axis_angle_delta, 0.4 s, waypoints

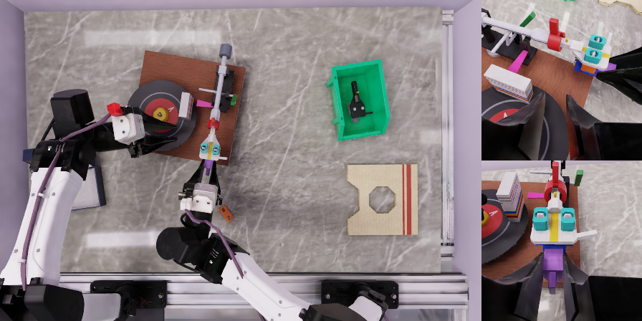R 350 79 128, 98 -15 -12, -15 -99 -1, 20. L 419 160 157, 15 -95 -26, -97 -19 14, 24. Camera 359 1 856, 0 1 -100, 0 -100 -1

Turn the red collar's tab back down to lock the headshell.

right position: 0.4 0.1 0.1; rotation: 0.73 -0.65 0.21 0.2; gripper: 0.0
left position: 0.0 0.0 0.0; rotation: -0.10 0.98 -0.16 0.1; gripper: 2.4
